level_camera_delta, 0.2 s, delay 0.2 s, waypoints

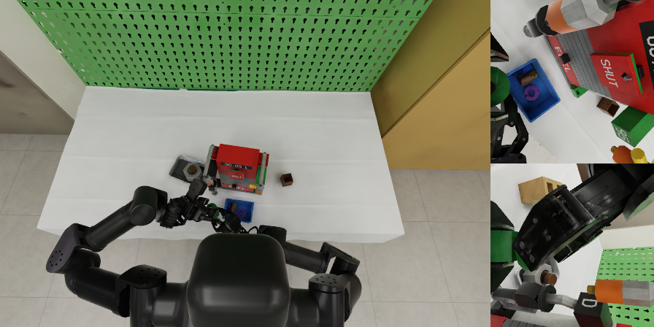R -114 1046 247, -70 34 63, 69 7 73, 28. L -121 997 263, 52 80 31, 71 -20 -67, 52. Camera 1249, 2 91 42, 100 -2 0

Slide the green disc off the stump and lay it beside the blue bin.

R500500501500500500472 L499500500500500498448
